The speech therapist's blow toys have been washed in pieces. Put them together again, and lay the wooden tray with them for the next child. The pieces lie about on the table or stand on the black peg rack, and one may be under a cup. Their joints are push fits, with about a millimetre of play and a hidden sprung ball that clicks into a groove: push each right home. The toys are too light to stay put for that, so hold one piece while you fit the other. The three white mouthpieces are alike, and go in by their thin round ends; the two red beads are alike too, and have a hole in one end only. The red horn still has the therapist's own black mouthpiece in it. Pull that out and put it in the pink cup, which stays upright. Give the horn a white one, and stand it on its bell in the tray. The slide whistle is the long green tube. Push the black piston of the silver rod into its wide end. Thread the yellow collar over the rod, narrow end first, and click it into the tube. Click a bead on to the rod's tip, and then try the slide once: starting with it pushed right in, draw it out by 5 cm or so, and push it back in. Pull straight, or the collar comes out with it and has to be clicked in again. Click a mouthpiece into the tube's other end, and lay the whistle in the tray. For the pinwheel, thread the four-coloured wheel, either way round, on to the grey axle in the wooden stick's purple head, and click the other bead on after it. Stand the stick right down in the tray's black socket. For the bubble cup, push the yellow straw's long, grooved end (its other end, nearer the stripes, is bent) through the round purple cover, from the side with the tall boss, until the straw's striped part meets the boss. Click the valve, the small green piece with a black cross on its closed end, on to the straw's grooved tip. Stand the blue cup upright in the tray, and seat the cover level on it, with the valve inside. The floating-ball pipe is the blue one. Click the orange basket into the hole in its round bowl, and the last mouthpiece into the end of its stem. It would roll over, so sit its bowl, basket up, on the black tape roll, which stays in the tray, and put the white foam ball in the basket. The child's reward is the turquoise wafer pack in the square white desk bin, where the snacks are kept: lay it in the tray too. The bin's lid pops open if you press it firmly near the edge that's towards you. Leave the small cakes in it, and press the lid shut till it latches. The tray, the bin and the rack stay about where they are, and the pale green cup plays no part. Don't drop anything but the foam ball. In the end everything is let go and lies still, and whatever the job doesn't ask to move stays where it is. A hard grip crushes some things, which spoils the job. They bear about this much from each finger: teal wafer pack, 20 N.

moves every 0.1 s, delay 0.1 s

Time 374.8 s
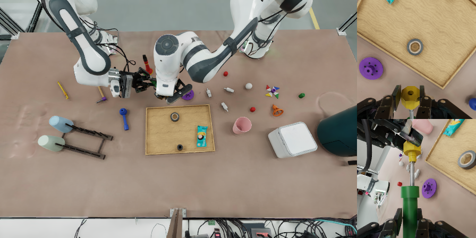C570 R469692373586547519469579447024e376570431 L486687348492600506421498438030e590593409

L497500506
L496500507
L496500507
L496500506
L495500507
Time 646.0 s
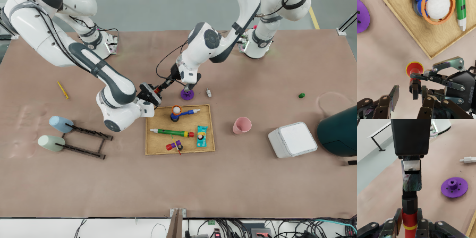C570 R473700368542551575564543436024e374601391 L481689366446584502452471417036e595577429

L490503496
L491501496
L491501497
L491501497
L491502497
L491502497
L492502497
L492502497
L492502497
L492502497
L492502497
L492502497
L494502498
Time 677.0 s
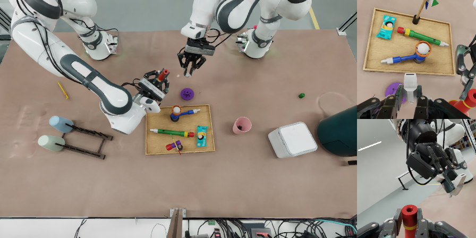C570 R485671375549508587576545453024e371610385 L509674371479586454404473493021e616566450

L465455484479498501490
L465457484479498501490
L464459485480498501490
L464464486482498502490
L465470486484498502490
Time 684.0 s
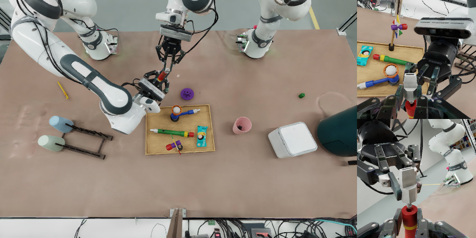C570 R485671375549508587576545453024e371610385 L486662367478572434404474503021e605569443

L497510504
L497511504
L497511504
L497508503
L497509503
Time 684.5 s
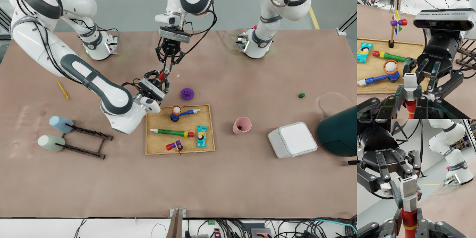C570 R485671376549508587576545453024e371610385 L486665369479573435403475503021e604570442

L497510504
L496510504
L496512506
L495514507
L496513506
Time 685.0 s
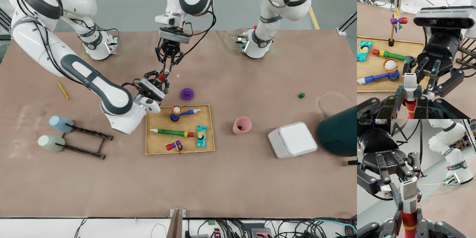C570 R485672376549509587576545453024e371610385 L485666369479573435403474503021e603570442

R501498500 L496512506
R501498500 L497512506
R501497500 L497512506
R501497500 L497512506
R501497500 L497512506
R501497500 L497512506
R501497500 L497511506
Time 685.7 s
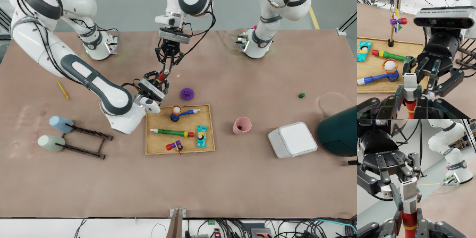C570 R484672375549509587576545453024e371610385 L485666369479572434403474503021e603570442

R501497500 L497511506
R501497500 L497511506
R501497500 L497513507
R501497500 L496516508
R501497500 L496516508
R501497500 L496515508
R501497500 L496515508
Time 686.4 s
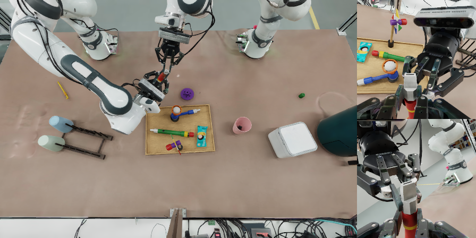C570 R484672375549509587576545452024e371610385 L485666369479571433403474503021e603570442

R501497500 L496515508
R501497500 L496515508
R501497500 L496515508
R501497500 L496515508
R501497500 L496515508
R501497500 L497512506
R501498500 L498509505
R501498500 L499507504
R502499501 L500504503
R502500501 L501502502
R502500502 L502499501
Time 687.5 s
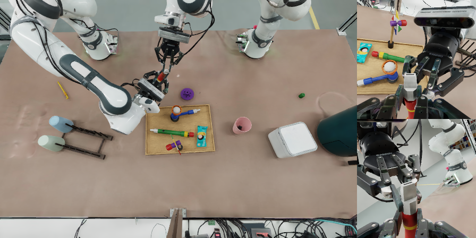C570 R484671375549509587576544452024e371609385 L485666369479571433404474503021e603570442

R502501502500499501515 L502500501
R502502503500499501515 L502500502
R502503503500499501515 L502501502
R500505503500499502509 L502502502
R499508502 L503503503
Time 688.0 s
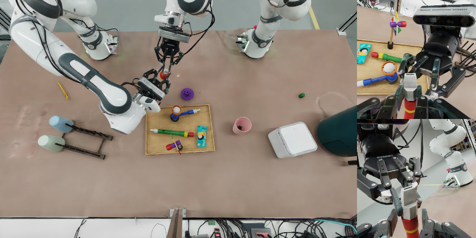C570 R485669375549509587577543452039e371609386 L485665369479571433404473503021e603570442

R499510501 L502503503
R499510501501500503500 L502503503
R499510501501500503500 L502503503
R499510501501500503500 L502503503
R499510501501500503500 L502503503
R499511501501500503500 L502503503
R496510496501500503500 L502503503
R493509491 L502502503
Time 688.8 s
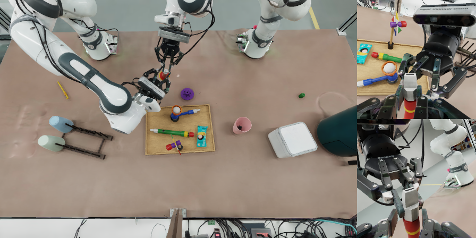C570 R485669375549509587577543453038e371609386 L485665368479571433404474503021e603570442

R488508483 L502502503
R485507475 L502501503
R483508468 L501500503
R482509465 L501499503
R471511466496503506500 L502500503
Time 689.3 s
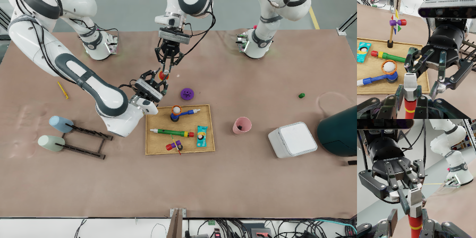C570 R482667371548509587577544453039e370609385 L485666369478572434404473503021e603570442

R460516471491505510500 L502497501
R463520483491503510500 L501493497
R456520489487504514500 L501491496
R452521493485505517500 L501491495
R459522498487504515500 L501491495
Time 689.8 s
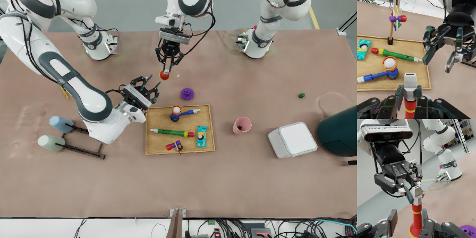C570 R473665360553518583571544445039e366606387 L485668371478573435404474504021e603570442

R454523497485505517500 L501491495
R449524495483506518500 L501491495
R457526497486505515500 L501491495
R455524497486506514500 L498496481495499499490
R455524496486506514500 L495501467493499497490
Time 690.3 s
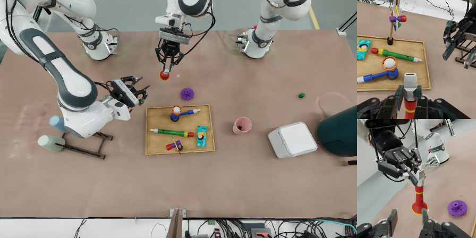C570 R461665356554539575560545433039e363592397 L485667370478572435404474503021e602571441

R453525495486506514500 L492507456491499496490
R450524494485506514500 L486514449490500496490
R448522493484506514500 L482519446490500496490
R448521493484505514500 L479521447490500496490
R447520493484505514500 L478521447490499496490
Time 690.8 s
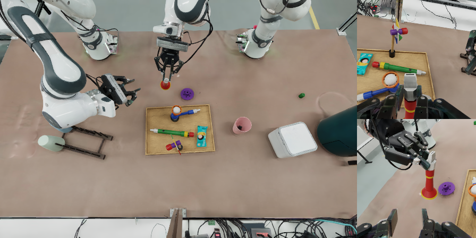C570 R450666352554555563547542423039e362582407 L485670355483568428402480505021e597574435

R447520493484506514500 L478519447490499497490
R447520493484506513500 L478517448489499497490
R446520493484506513500 L478515448489499497490
R445519493485505513500 L478515448489499497490
R446518493485505513500 L478515449489500497490
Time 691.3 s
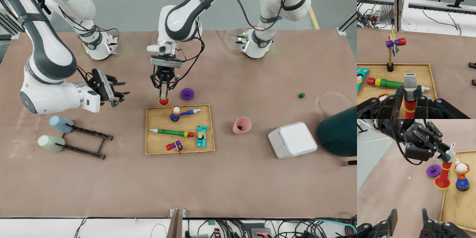C570 R439667349552569550536536414039e363575418 L481676340488563423401486504021e589582426

R450516494487504512500 L478515448488500497490
R453515495488504511500 L479515447488500496490
R456515496489503510500 L479515448488500496490
R463515497491502507500 L478515448488500495490
R469514499493500506500 L478516448488501495490
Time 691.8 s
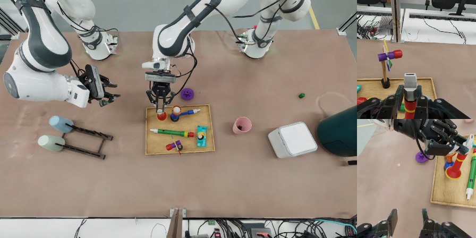C570 R430668346548579538526528408039e365570427 L477682323492556417400491503021e580593419

R474514501495499504500 L478515448488501494490
R477513501497499504500 L479518448488501494490
R478513500497499503500 L479519450488500494490
R478512500497499503500 L481516457489500495490
R478512499497499503500 L482518465490501496490
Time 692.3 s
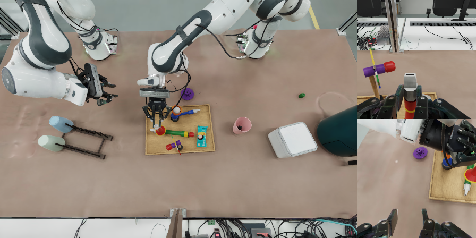C570 R428669346547581536525527407039e366569430 L474689307496549413400497503021e573607413

R478512500497499503500 L484517471491501497490
R479512500497499503500 L487513477492501497490
R479512500497499503500 L489512483493501498490
R479512500497499503500 L491510488493502498490
R479512500497499503500 L492508491494502498490
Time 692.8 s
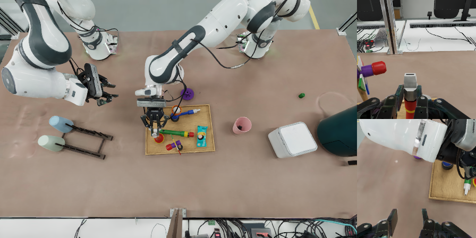C570 R428669346547581536525527407039e366569430 L471696300498546411400500502021e568618410

R479512500497498503500 L493507493494502499490
R481510500497498503500 L494506493494501499490
R487506500 L494505493494501499490
R491503500 L495505493494501500490
R493503500 L495505493494501500490
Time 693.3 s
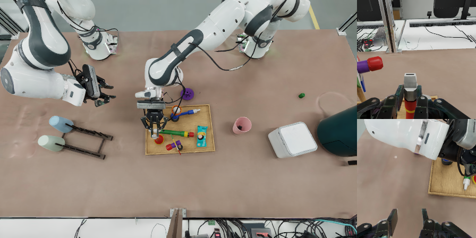C570 R424671346545582535525525407039e366569431 L470700299499546411400501502021e567622409

R493503501 L495504494494501500490
R493503501 L495503494495501500490
R493503500 L495502494495501500490
R494503500 L495502495495501500490
R494503500 L496502495495501500490
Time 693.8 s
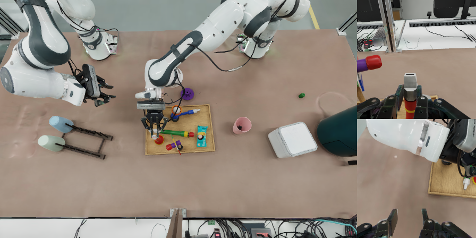C570 R424671346545582534525525407039e366569431 L470701299499545411400502502021e567623409

R494503500 L496502495495501500490
R494503500 L496502495495501500490
R494503500 L496502495495501500490
R496502500 L496502495495501500490
R497501500 L496502495495501500490
L496502496496501501490
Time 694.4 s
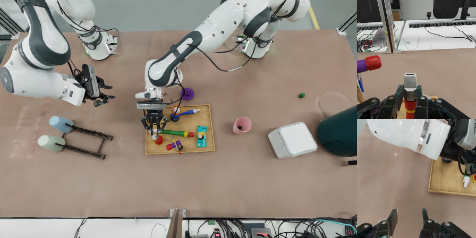C570 R423672346544583534526525407039e366569431 L470701299499544410400502503021e567623409

L497502497497501501490
L498503499
L500503499
L500503500
L501503500
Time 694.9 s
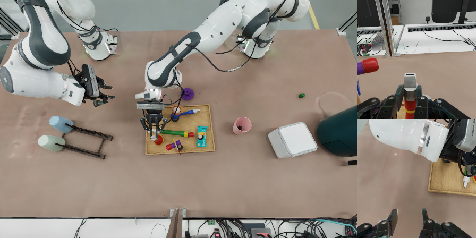C570 R423672346544583534526525407039e366569431 L469701298498541409400502503021e566625409

L500503500
L500503500
L500503500
L501503500
L501503500
L501503500
L501503500
L500503500
L500503500
L500503500
L500503500
L500502500
L500500500
R486504496499501504540 L500500500501500500528
R472508492498501509540 L500500500501500500528
R461510489497502512540 L500500500501500500528
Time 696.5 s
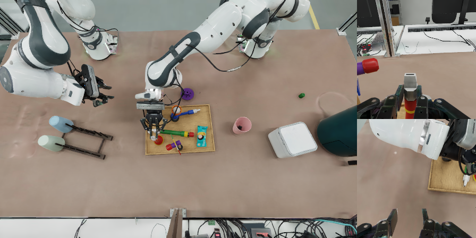C570 R421672345542584533526524406045e366569431 L469701298498541409400502503026e566625409

R457511488497503514533 L500497503501500500517
R456510487496504514522 L500491506
R457510488496505514511 L500488509
R457511488496505515500 L500484514
R457511489496505515500 L501480518
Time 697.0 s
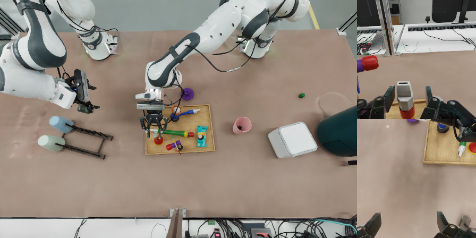C570 R403677340527592528521522405084e365569432 L469702298498541409400502503049e566625409

R458511489496505515500 L502477522
R458511488495505514500 L506475525
R457512488495505514500 L509475527
R457512488495505514500 L512476528
R457512489495505514500 L513480523
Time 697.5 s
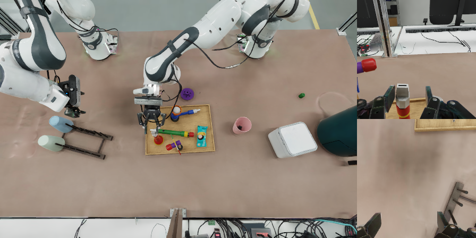C570 R386681335510597520514519403084e365569432 L466697303496540408400501505049e565622411

R457512489494505514500 L513485519
R458512488494505514500 L514489514
R457513488494505514500 L513491511
R457513488494505514500 L513492510
R458514488494505513500 L512492510
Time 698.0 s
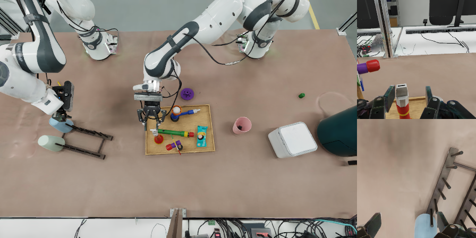C570 R368685331491599512508513401084e364569432 L466695305496540408400501505049e566618413

R458515488493505513500 L512491510
R459517487493505512500 L511491510
R462517487494504511500 L511490509
R475515490496504507500 L511490509
R481517490496504506500 L511490509
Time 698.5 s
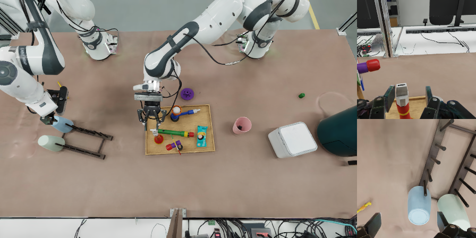C570 R351687327474597504504505400084e362569432 L466695306496540408400501505049e566618413

R484517490496504505500 L511490509
R485518490497503505500 L511490509
R487518491497503504500 L511492510
R491517492498503502500 L510497509
R494517493499503501500 L509503508
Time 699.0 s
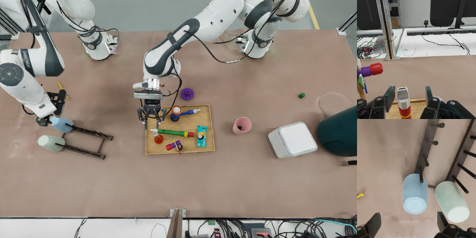C570 R344690325466594500503501400084e361569431 L467692306497539408400501504049e567616413

R497518494 L508508506
R498518494 L507511504
R498519494 L506511504
R498520494 L505510503
R499519494 L505509503
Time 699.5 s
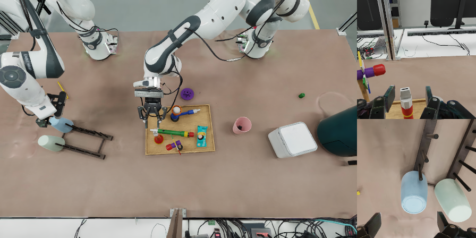C570 R342692325465594500503501400084e360570429 L468691307497539408400501504049e567614414

R500516495 L505509503
R502513495 L505509503
R502511495 L505509503
R502510495 L505509503
R502510495 L504508503
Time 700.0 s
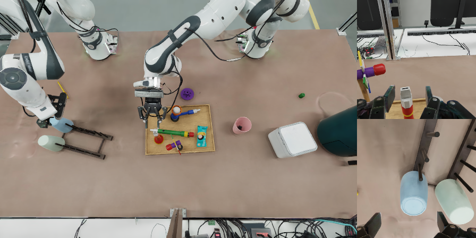C570 R341694325465594500503501400084e359570428 L468691307497540408400501504049e567614414

R502510495 L503506502
R502510495 L502503501
R502507495
R501504495
R500500495
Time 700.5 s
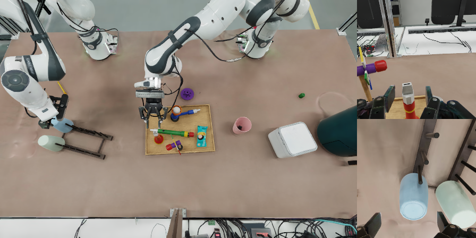C570 R341697325466594500501501400084e359571426 L469693308498541409400502503049e567614414

R500498495
R500498495
R500498495
R500498496
R500499497
R500500497
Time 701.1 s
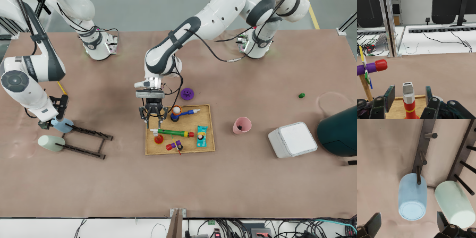C570 R341697324466594500501500400084e358571426 L469693308498541409400501503049e568613414

R500500498
R500500498
R500500498
R500499498
R500499498
R500500498
R500500498
hold
R500500498
R497508498501499501500
R493517498501497501500
R494517499
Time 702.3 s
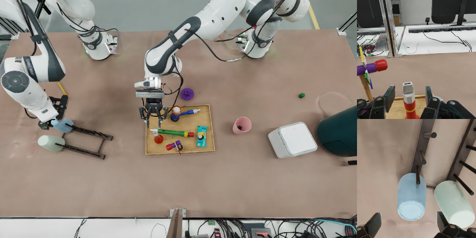C570 R341698324465594500501500400084e358571425 L469693308498541409400502503049e568613414

R493520499
R494519499501498500500
R494515499
R495513499
R496511499
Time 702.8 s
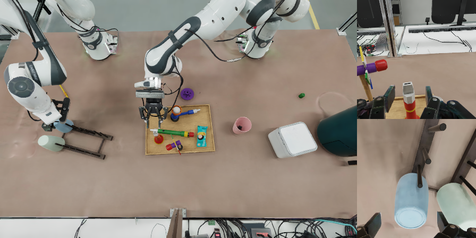C570 R338704324465594500504502400084e356573421 L469693308498541409400502503049e568613414

R496509498
R496509499
R496509499
R498506499
R498505499
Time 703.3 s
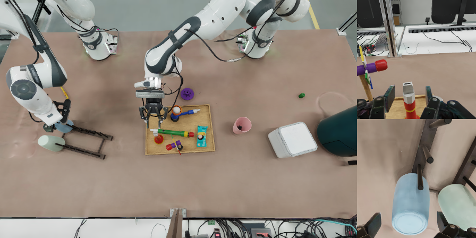C570 R337708324465593501504502400084e354575419 L469693308498541409400502503049e568613414

R498505499
R499503499
R499502499
hold
hold
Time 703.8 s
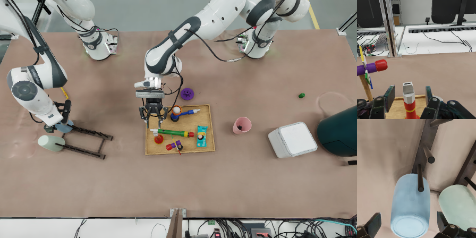C570 R337710324465594501504502400084e354575418 L469693308498541409400502503049e568613414

hold
hold
hold
hold
R500500500500500500460
R500500500500500500460
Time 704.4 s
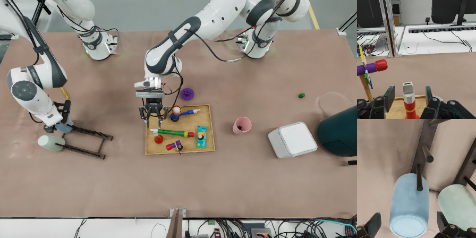C570 R336710323465594500504502400084e354575418 L469693308498541409400502503049e568613414

R500500500500500500460
R501500500500500500460
R501500501500500500460
R501500501500500500460
R501500501500500500460
